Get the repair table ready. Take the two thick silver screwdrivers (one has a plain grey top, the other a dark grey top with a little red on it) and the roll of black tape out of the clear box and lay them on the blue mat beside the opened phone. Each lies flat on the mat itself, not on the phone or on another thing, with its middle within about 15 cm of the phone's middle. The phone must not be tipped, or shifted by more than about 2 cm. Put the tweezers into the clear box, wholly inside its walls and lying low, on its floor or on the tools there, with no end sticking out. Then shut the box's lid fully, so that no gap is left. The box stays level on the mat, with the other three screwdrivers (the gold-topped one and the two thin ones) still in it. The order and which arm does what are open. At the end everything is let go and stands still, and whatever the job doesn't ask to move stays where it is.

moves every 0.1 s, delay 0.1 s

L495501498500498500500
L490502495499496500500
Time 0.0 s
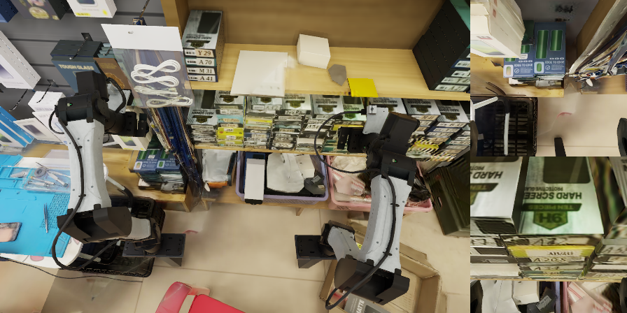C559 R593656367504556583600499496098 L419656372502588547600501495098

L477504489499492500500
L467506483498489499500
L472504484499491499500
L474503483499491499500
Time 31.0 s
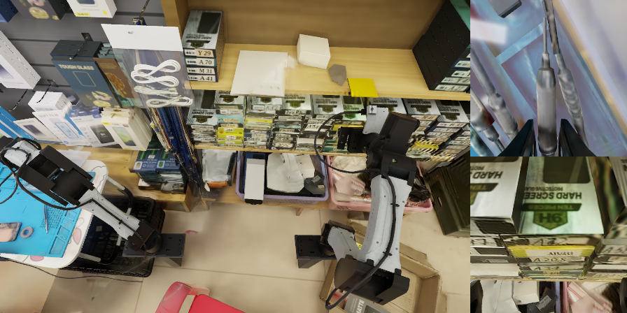C559 R593656367504556583600499496098 L329714357481597513557500582018

L501501500500500499492
L501500501500500499494
L501500501500500499495
L501501501500500499495
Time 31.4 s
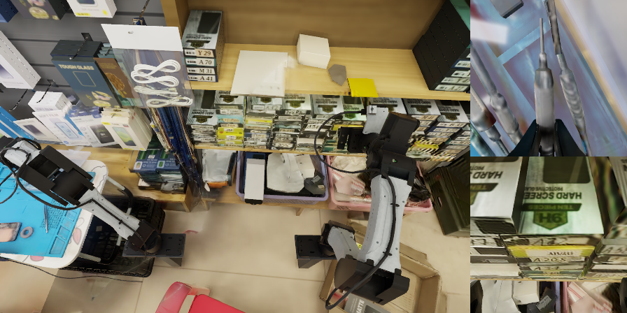C559 R593656367504556583600499496098 L329714357481597512557501582011

L501500501501500499495
L501500501501500499505
hold
hold
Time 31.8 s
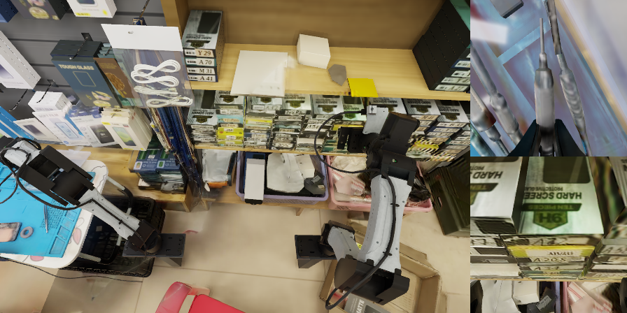C559 R593656367504556583600499496098 L329714357481597512557501582011

hold
L501495501
L501489501
L500473500500501499500
L498457499
L491456492500494499500
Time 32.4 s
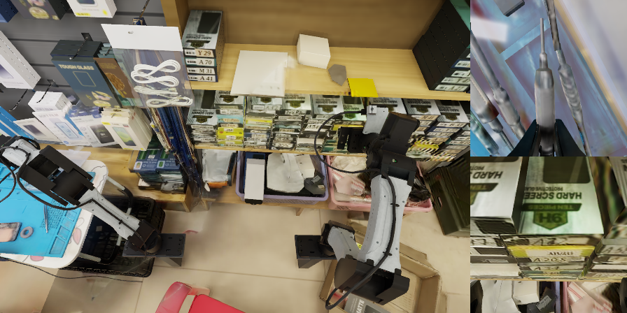C559 R593656367504556583600499496098 L329711357481598512557501582011

L488466482500488498500
L484486469499481496500
L479500462498476496500
L475505461498474497500
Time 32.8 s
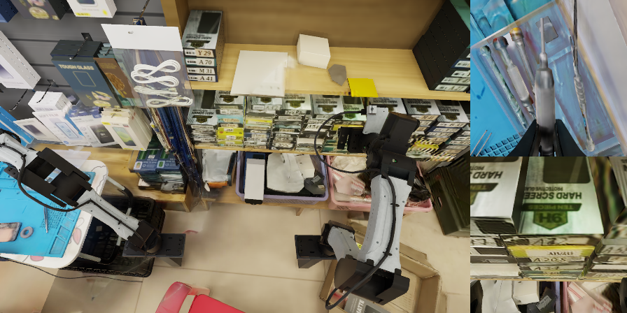C559 R593656367504556583600499496098 L323700353479597512547499588011

L472503463499473500500
L469500464499473501500
L468498463499472502500
L477497474499480502500
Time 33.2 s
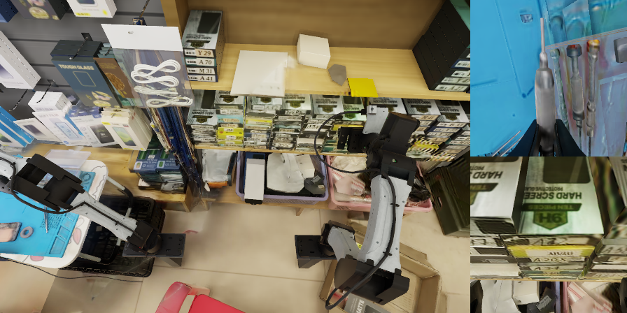C559 R593656367504556583600499496098 L315702342479597506522499598011

L481500475499481501500
L482501476499480501500
L478508478499482501500
L479516478498485500500
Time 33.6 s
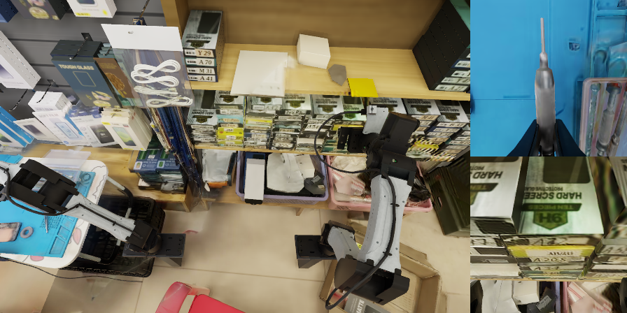C559 R593656367504556583600499496098 L308703335477597502503498600011

L485522484498490498500
L489522491498494498500
L491518496499497500500
L491508498
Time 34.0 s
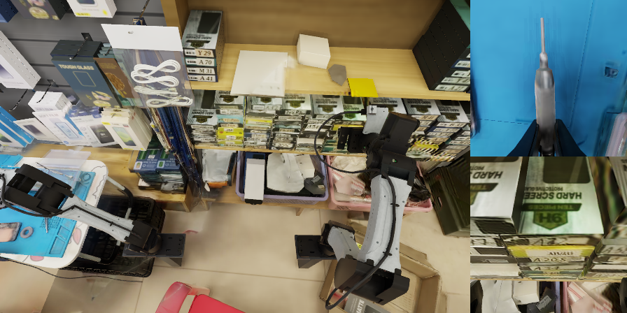C559 R593656367504556583600499496098 L305711331481598499493500600011

L491505498
L493508497
L495511497
L495512498
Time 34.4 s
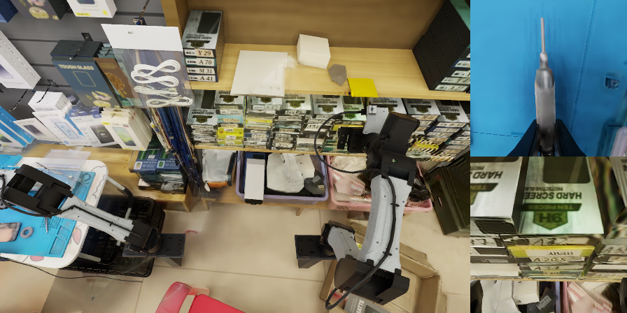C559 R593656367504556583600499496098 L303712331479598499493499600011

L495513498
L496513498
L497511498
L497508499
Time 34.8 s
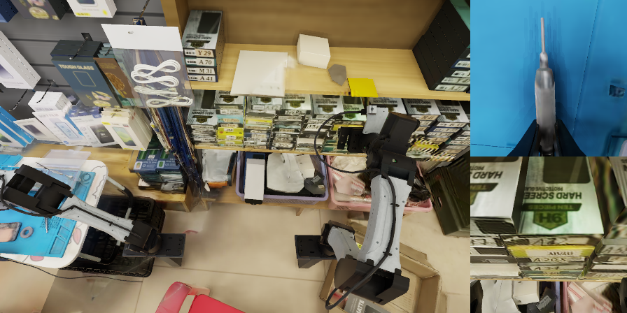C559 R593656367504556583600499496098 L302715332479598499492499600011

L497506499
L498506499
L498506499499499499514
L499506498498499499512
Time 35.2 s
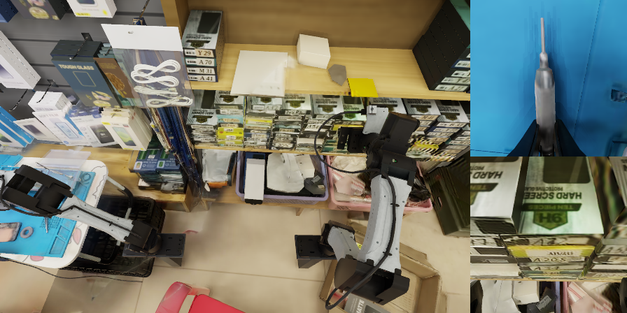C559 R593656367504556583600499496098 L302716332479598500492499600013

L499505498498500499508
L499501498
L498501498
L498501498
L498501498
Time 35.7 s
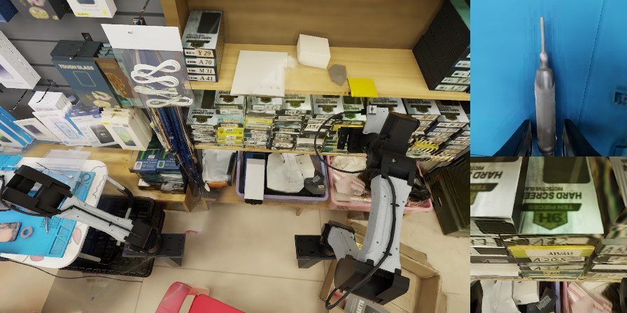C559 R593656367504556583600499496098 L302717332479598499492499600023

L499501498
L499501498
L499501497
L499501497
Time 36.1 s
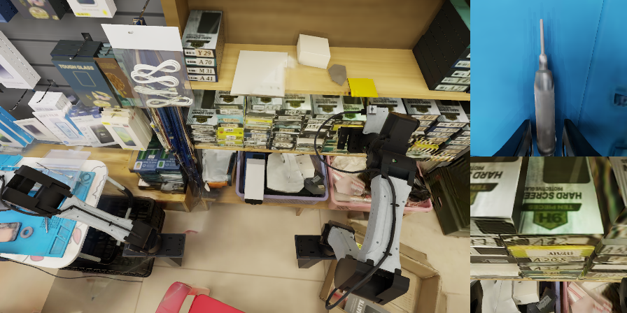C559 R593656367504556583600499496098 L302717332479598499492499600023

L499501497
L500501498
L500501498
hold
L500501498
L500501498
L500501498
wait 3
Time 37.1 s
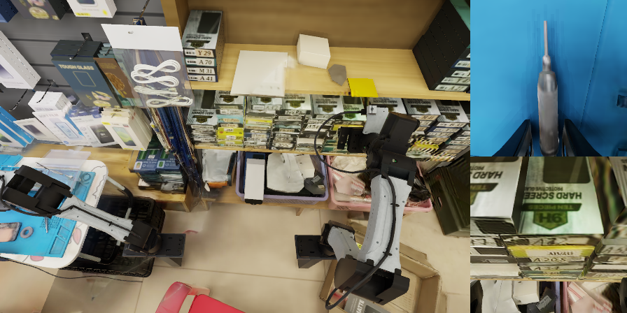C559 R593656367504556583600499495098 L302717331479598498491500600023

hold
L500495500500500501500
L500489500500500502500
L500471500500500505500
L499454500500500508500
L511443513501504508500
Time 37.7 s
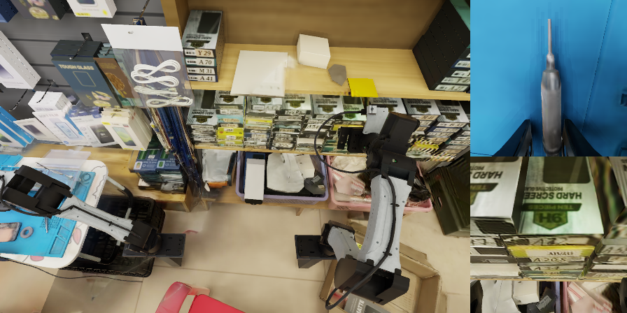C559 R593656367504556583600499495098 L302717331480598497491502600023

L523435526501509508500
L533443536502513505495
L537457538502514502495
L537476530502513498495
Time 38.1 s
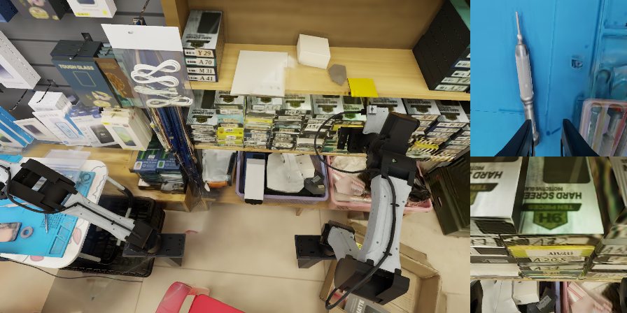C559 R593656367504556583600499495098 L307703339475597498500502600020

L531492524501511495500
L526497520502510496500
L518494516503508498500
L512497512504505499500
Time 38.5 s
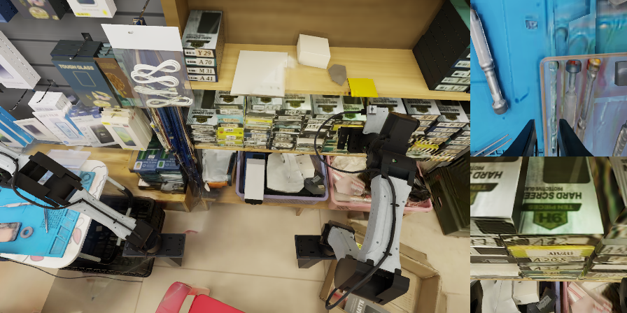C559 R593656367504556583600499495098 L315704346480598499511504599017

L506495511505504502500
L504497510505502502500
L502496509505502503500
L499491511505502504500
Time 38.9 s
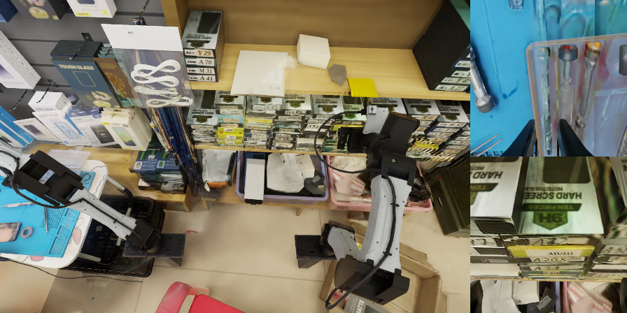C559 R593656367504556583600499495098 L318708347483599498513504599017

L499492510505501504500
L499494509505501504500
L499497508505501503500
L500495507504501503500
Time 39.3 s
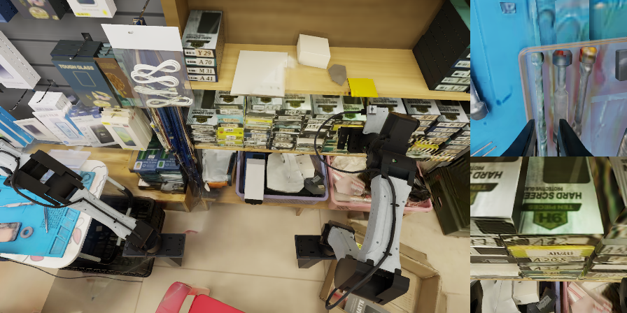C559 R593656367504556583600499495098 L317710348482598499514504599017

L499491507505501503500
L500490507504501503500
L501490507504501502500
L501490506504501502500
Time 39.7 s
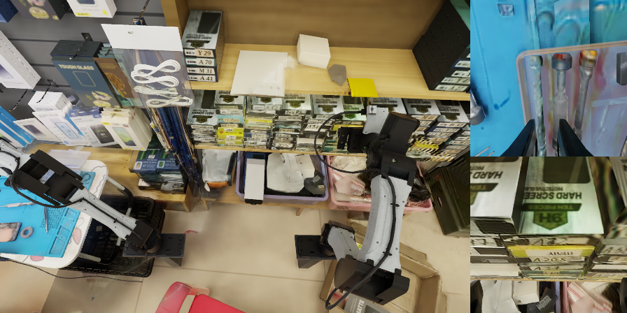C559 R593656367504556583600499495098 L317710348482598499514503599017

L501490506504501502500
L502490506504501502500
L501490506504501502500
L501490506504501502500
L501490506504501502500
L501490506504501502500
L501490506504501502500
L501490506504501502500
L502491505503501502500
L501491503502501502500
L501492502
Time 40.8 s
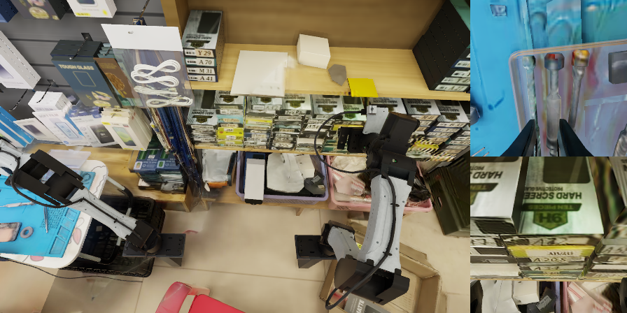C559 R593656367504556583600499495098 L317710350481598501514501599017

L500492501
L500492501
L500492501
L500492501
L500492501
L500492501
L500492501
L500492501
L500494500
L501497500
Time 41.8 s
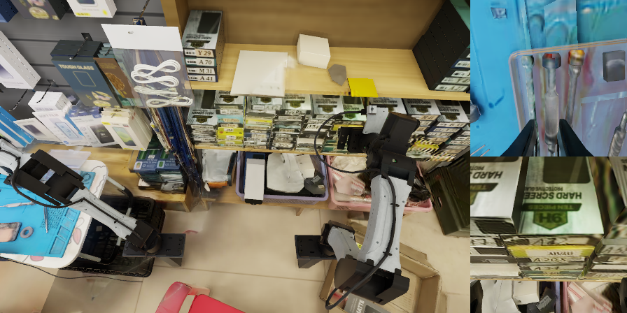C559 R593656367504556583600499495098 L317709350480598502515501599017

L501498500
L501498500
L500498500
L500498501
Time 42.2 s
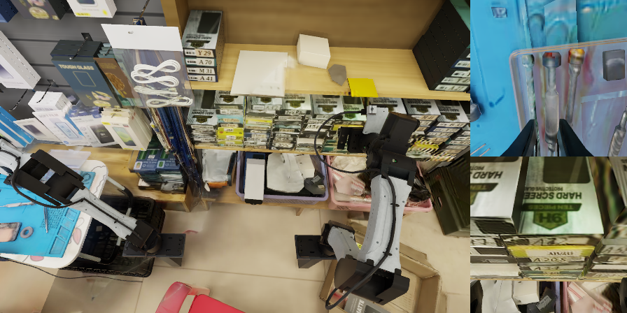C559 R593656367504556583600499495098 L317708350480598502515501599017

L499500502
L499503503
L499506504
L498509504
L499509502
L498510502
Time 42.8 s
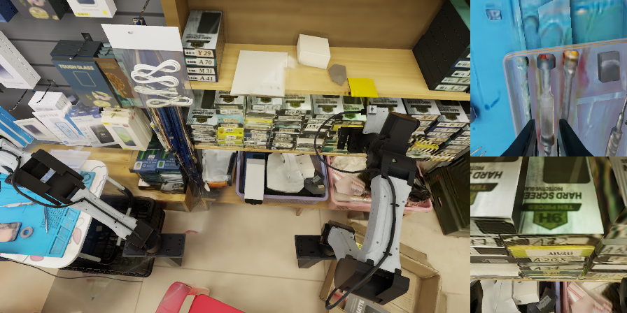C559 R593656367504556583600499495098 L317709351479598503516500599017

L498513501
L498512501
L498515501
L498516501
